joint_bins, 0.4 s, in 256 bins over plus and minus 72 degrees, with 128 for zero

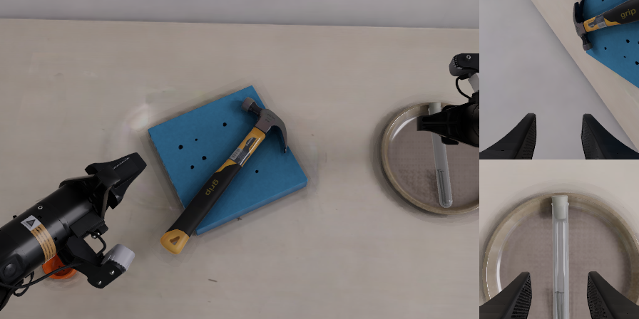R joints -14 115 -87 2 47 -8, 474 -350 111, 36 0 -93, 0 -100 0, 41. L joints -17 81 -39 68 -23 54, 348 119 227, 71 -57 -40, -6 52 -85, 35. Camera 86 -24 886, 39 1 -92, 1 -100 0

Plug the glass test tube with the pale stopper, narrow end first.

128 128 128 128 128 128 107 128 128 128 128 128 128 91
